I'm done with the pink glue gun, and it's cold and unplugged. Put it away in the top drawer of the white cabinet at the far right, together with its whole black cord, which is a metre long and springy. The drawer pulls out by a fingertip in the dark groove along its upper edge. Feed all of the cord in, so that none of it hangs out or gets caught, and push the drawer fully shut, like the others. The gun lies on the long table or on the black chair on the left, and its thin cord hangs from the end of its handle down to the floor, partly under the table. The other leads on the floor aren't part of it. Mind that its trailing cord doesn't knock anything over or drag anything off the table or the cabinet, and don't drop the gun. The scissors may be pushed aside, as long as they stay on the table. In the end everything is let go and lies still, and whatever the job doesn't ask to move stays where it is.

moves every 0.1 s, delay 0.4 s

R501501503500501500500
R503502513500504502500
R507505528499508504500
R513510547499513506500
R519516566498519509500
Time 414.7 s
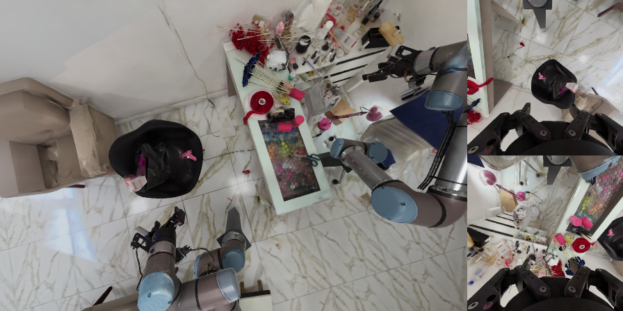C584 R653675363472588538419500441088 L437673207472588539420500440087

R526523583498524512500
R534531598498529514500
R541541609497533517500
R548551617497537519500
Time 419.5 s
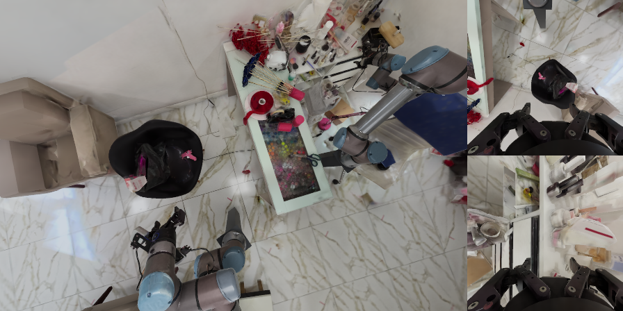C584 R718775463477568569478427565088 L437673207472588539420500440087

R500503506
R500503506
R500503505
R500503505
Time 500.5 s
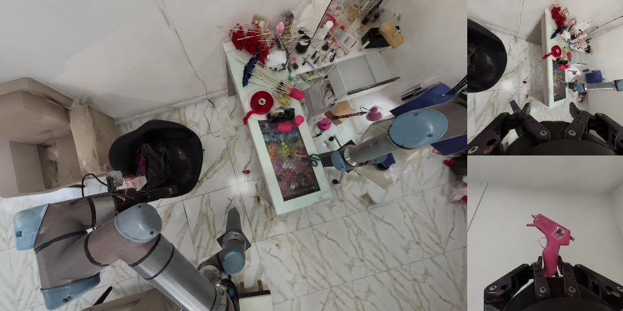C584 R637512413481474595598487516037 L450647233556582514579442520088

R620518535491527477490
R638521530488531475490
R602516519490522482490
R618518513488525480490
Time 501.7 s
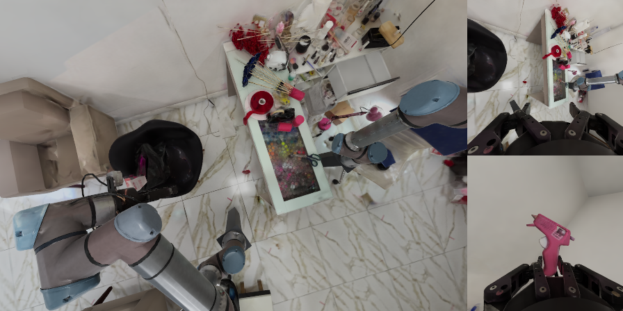C584 R717524432534492594572437469037 L450647233556582514579442520088

R561510484490512492490
R540507489494508495490
R524504494496505497490
R513503497498502499490
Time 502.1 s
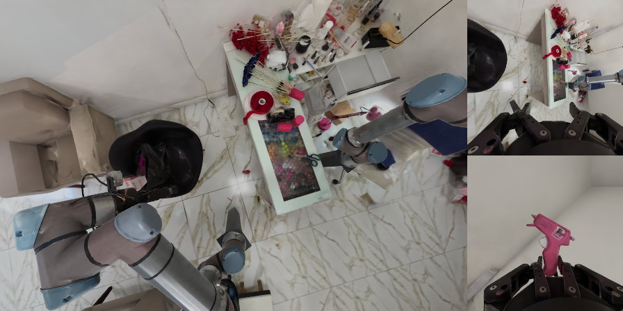C584 R744528428549498587556425466037 L450647233556582514579442520088

R507502499
R504502500
R502501501
R502501501
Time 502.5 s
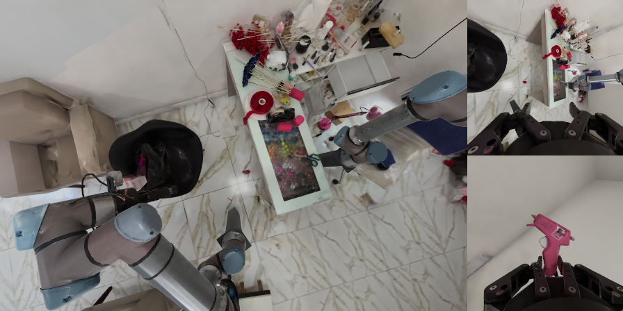C584 R753529425554500584551421467037 L450647233556582514579442520088

hold
hold
hold
hold
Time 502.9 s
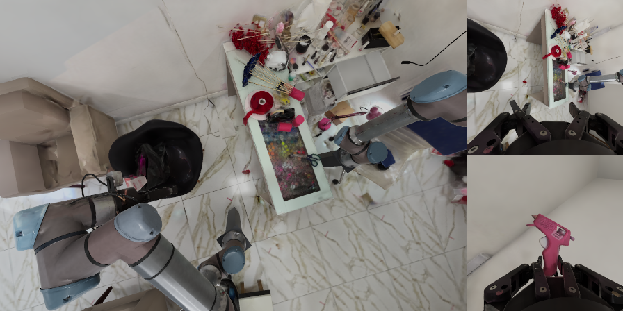C584 R754530425555501584551421467037 L450647233556582514579442520088

hold
hold
hold
hold
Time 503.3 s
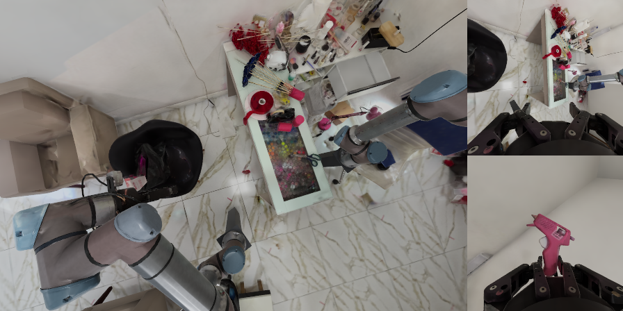C584 R754530425555501584551421467037 L450647233556582514579442520088

hold
hold
hold
hold
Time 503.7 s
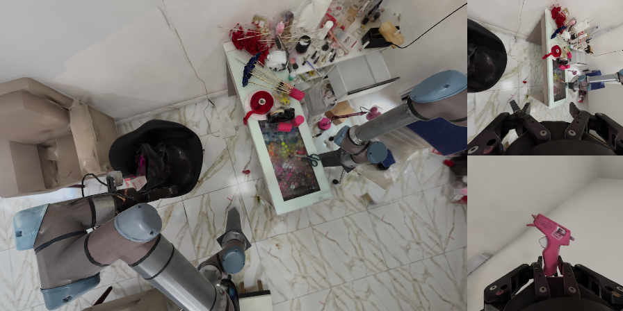C584 R754530425555501584551421467037 L450647233556582514579442520088

hold
hold
hold
hold
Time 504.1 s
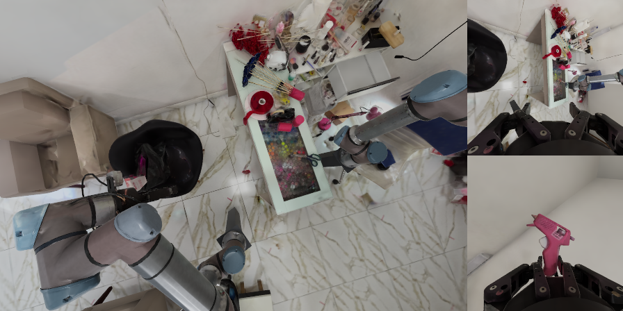C584 R754530425555501584551421467037 L450647233556582514579442520088

hold
hold
hold
hold
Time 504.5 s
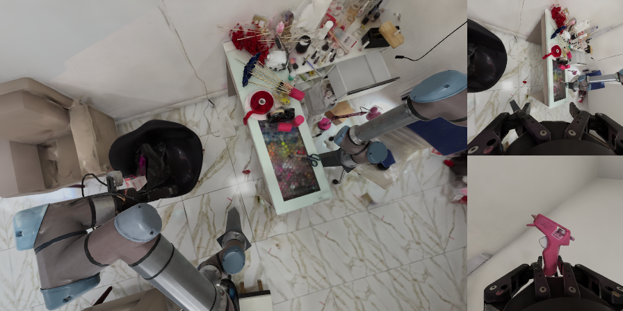C584 R754530425555501584551421467037 L450647233556582514579442520088

hold
hold
hold
hold
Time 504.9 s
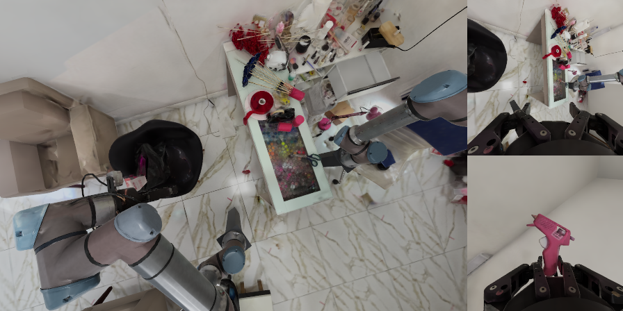C584 R754530425555501584551421467037 L450647233556582514579442520088

hold
hold
hold
hold
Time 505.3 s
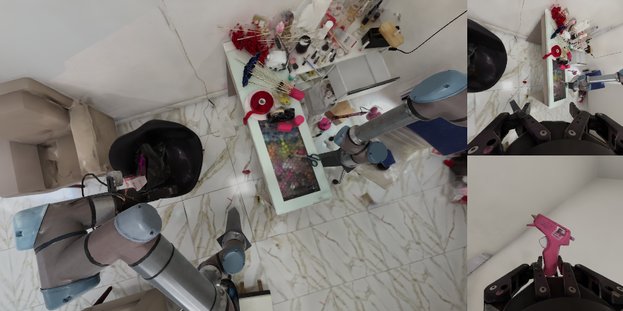C584 R754530425555501584551421467037 L450647233556582514579442520088

hold
hold
hold
hold
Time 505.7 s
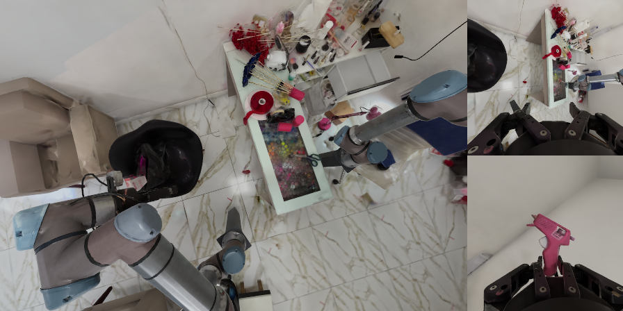C584 R754530425555501584551421467037 L450647233556582514579442520088

hold
hold
hold
hold
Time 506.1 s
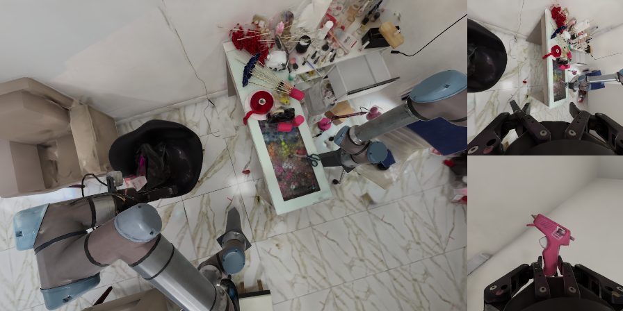C584 R754530425555501584551421467037 L450647233556582514579442520088

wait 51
R501504502500501501490
R505515506498501506490
R510532513495501512490
R516555520491502521490
R521579527488503530490
R524601529485505538490
R524621528482508544490
R519599520485507536490
R516610515483510539490
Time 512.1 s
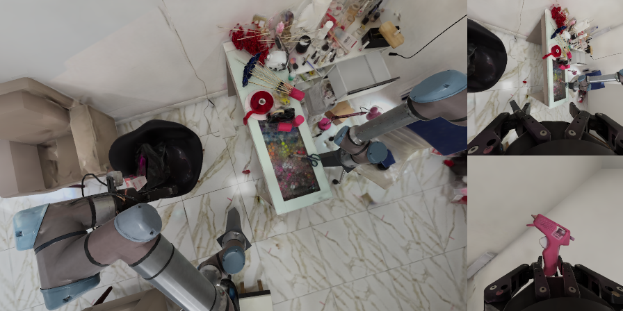C584 R756538428555511583560425470037 L450647233556582514579442520088

R511620507480514542490
R506635500477518547490
R503610497481516538490
R498615488479519539490
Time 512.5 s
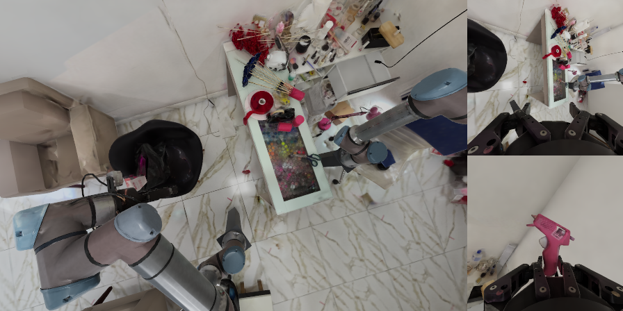C584 R761563435551539577580444476037 L450647233556582514579442520088

R492615479477522539490
R486620470473525541490
R480619461471528540490
R475610456470528538490
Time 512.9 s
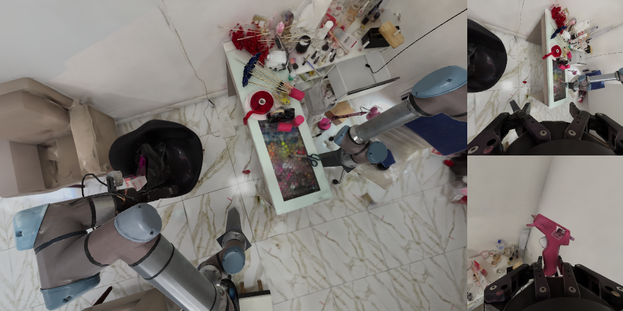C584 R762595435540570559592473471037 L450647233556582514579442520088

R473595453471527533490
R473578455474524528490
R476561461478520522490
R482543470483515515490
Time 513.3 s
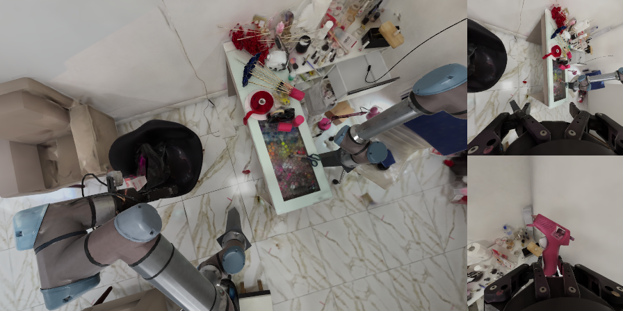C584 R759620428525590537590492458037 L450647233556582514579442520088

R488527480489510510490
R493516488493506506490
R497509494496503503490
R499505497498502501490
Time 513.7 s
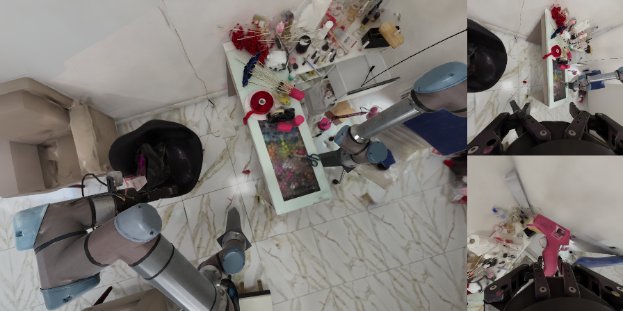C584 R753638418509599514581501442037 L450647233556582514579442520088

R500503499
hold
hold
hold
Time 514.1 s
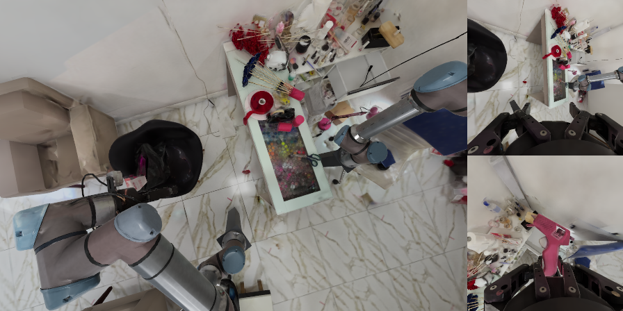C584 R751641415505600508578501438037 L450647233556582514579442520088

hold
hold
hold
hold
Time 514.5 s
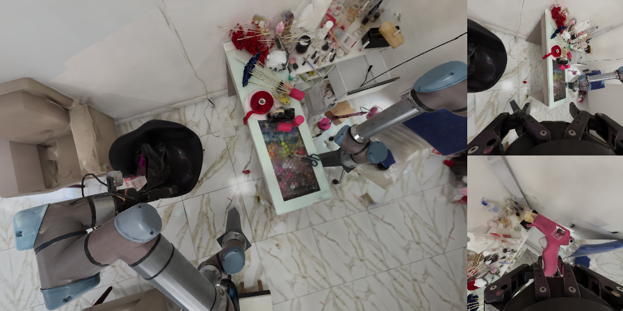C584 R752642415505600507578501437037 L450647233556582514579442520088

R501501499500502501490
R502503499500506501490
R503507499500510501490
R504511498500515502490
R505514498501519502490
R506517497501524502490
R507520496501528503490
R508524495501532503490
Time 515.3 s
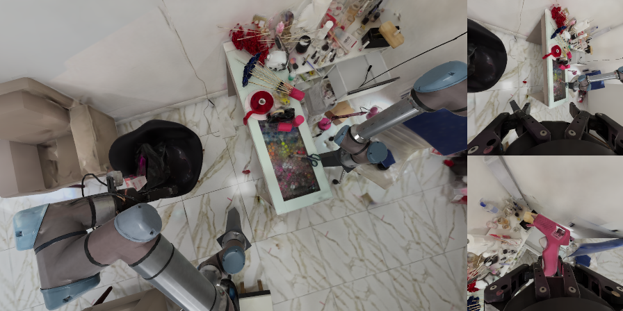C584 R752643415505600507575501433037 L450647233556582514579442520088

R509527494501535503490
R509530493500538503490
R509533491500541503490
R508536490500543504490
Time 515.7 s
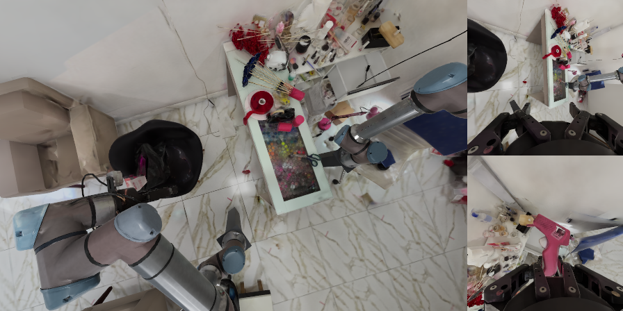C584 R754648414504600506557503418037 L450647233556582514579442520088

R508538488500545503490
R508540487500547503490
R507542486500548503490
R506544485500549503490
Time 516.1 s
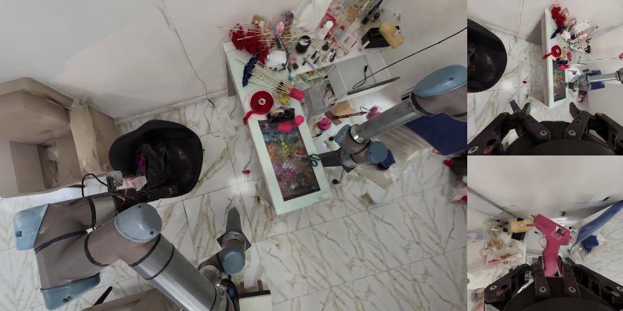C584 R756656413503600505527504404037 L450647233556582514579442520088

R505545483500550503490
R504546482500550503490
R503547481500550503490
R502547480500550503490
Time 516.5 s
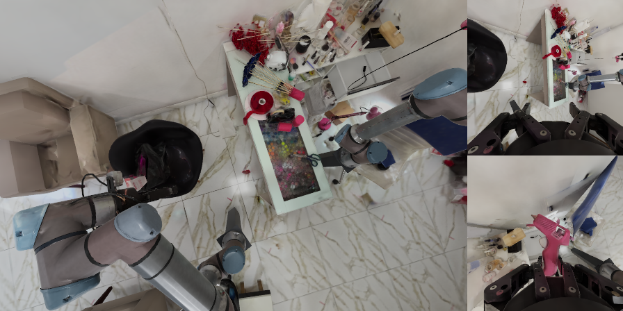C584 R757664410503600504493504400037 L450647233556582514579442520088

R501547479500549502490
R499547478500548502490
R498546478500546502490
R497545478499545502490
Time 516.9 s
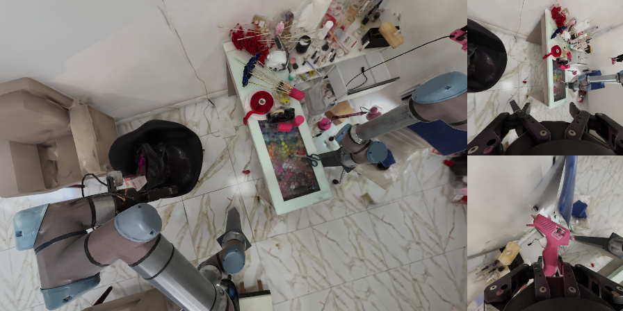C584 R758675406502600503453504412037 L450647233556582514579442520088

R497543478499542502490
R496540479499540502490
R496538480499537501490
R495535481499534501490
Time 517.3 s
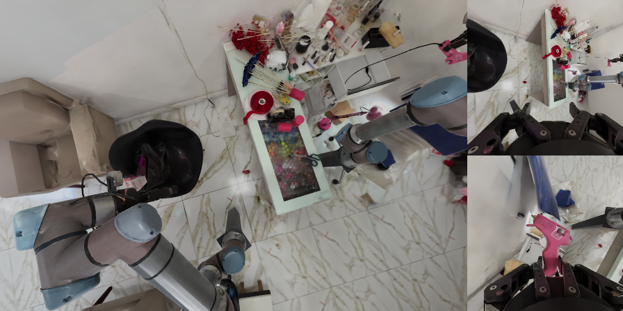C584 R758686401501600502423502437037 L450647233556582514579442520088

R495531483499531501490
R496527484499527501490
R497523487499522501490
R497518489500518500490
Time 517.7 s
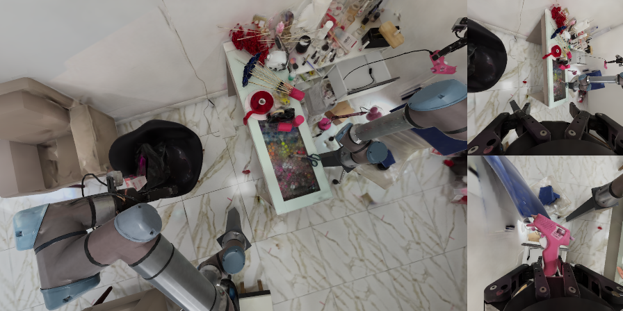C584 R757696396501600501406501465037 L450647233556582514579442520088

R498513492500513500490
R499508495500508500490
R500505497500505500490
R500502498
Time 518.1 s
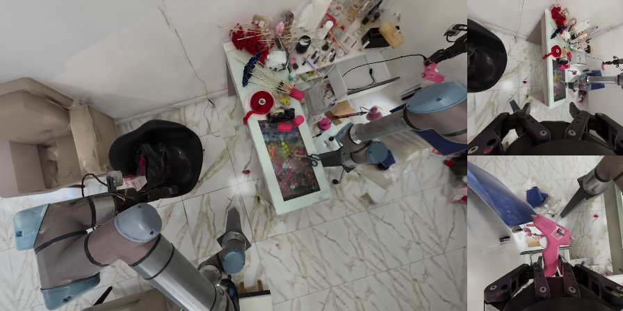C584 R756703392500600500401500487037 L450647233556582514579442520088

hold
hold
hold
hold
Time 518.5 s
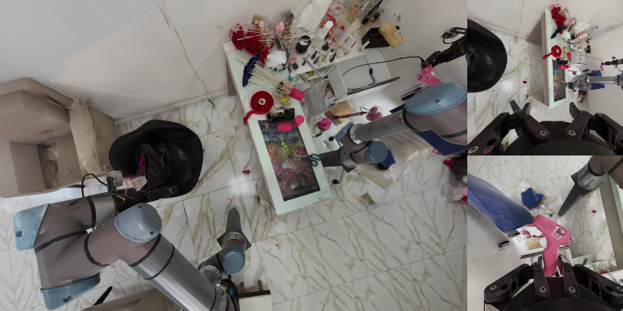C584 R755704391500600500400500492037 L450647233556582514579442520088

hold
hold
hold
R500501501
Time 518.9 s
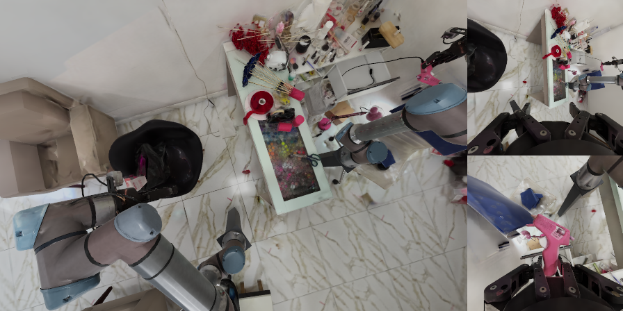C584 R756704391500600500400500493037 L450647233556582514579442520088

R501504503500502500490
R503508507500505500490
R504513512500508500490
R506520518500512500490
R507526523500516500490
R508532527500520500490
R509537532500523500490
R509543535500526500490
R508549538500529500490
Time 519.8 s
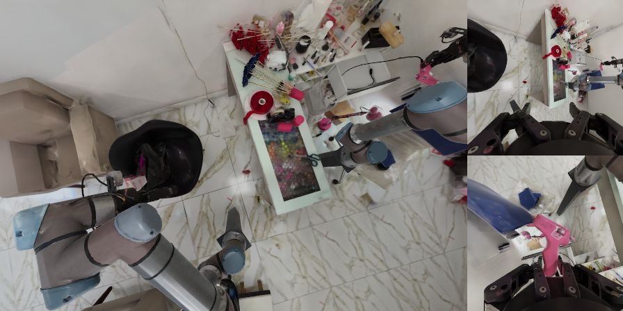C584 R757708395500600500400500503037 L450647233556582514579442520088

R508554541500531500490
R506559543500534500490
R505563544500536500490
R503567545501538500490
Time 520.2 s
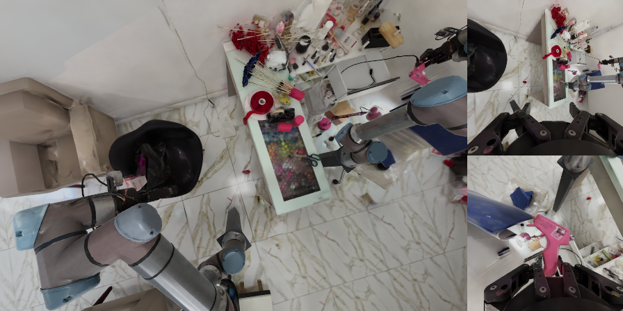C584 R759717401500600500402500520037 L450647233556582514579442520088

R501571545501539500490
R498575545501540500490
R495579543500541500490
R492582541500542500490
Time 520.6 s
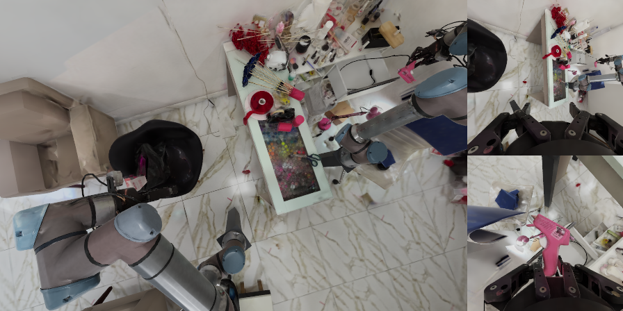C584 R760733413500600500414501551037 L450647233556582514579442520088

R489584539500542500490
R487584536500542500490
R485584534500541500490
R482584530500541500490
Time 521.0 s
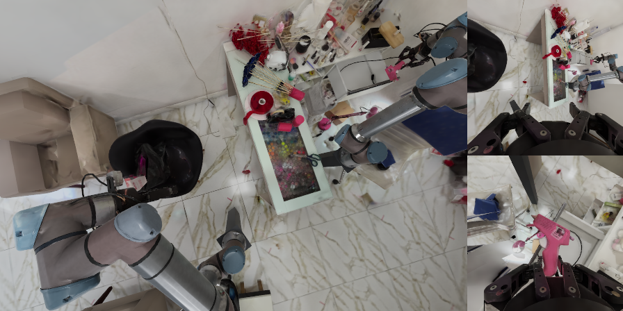C584 R760748422501600500432500574037 L450647233556582514579442520088

R480583527500540500490
R479581524500539500490
R478579521500537500490
R477575517500535501490
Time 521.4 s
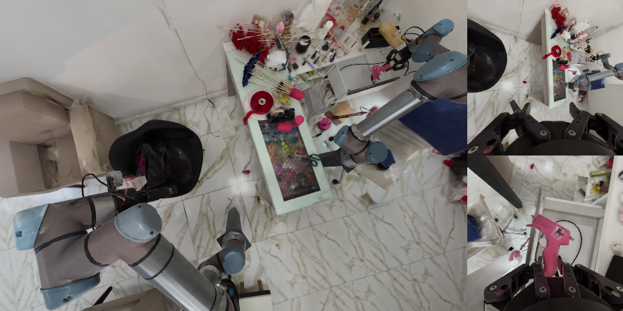C584 R757768430501600500462500592037 L450647233556582514579442520088

R477571515500533501490
R478566512500531501490
R479561510500528500490
R480554508500525500490
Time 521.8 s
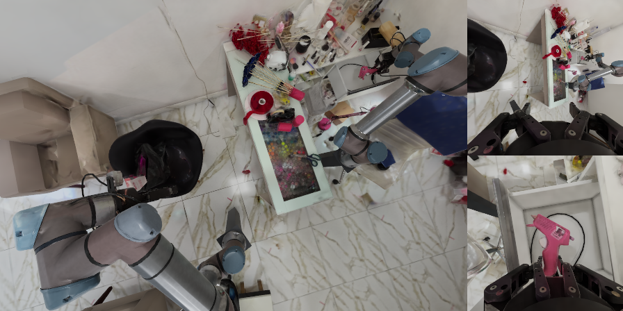C584 R752787436501600500493500600037 L450647233556582514579442520088

R482547506500522500490
R485540505500518500490
R488532503500514500490
R491523502500510500490
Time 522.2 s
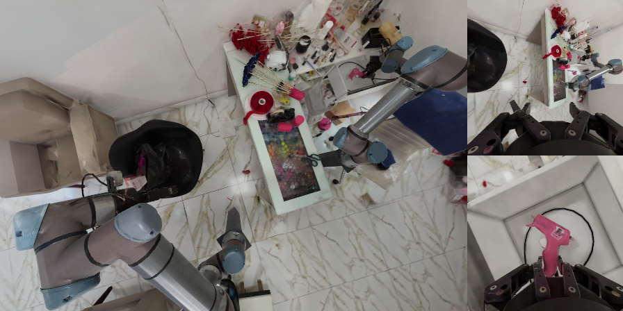C584 R747802438500600499518501598037 L450647233556582514579442520088

R494515502500507500490
R496509501500504500490
R497505501
R498503501
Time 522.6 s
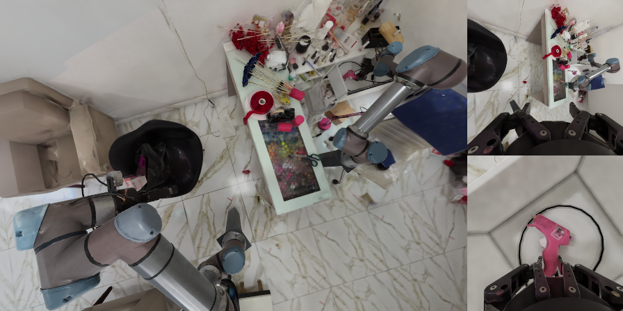C584 R744812439500600499533501594037 L450647233556582514579442520088

R499502501
hold
hold
hold
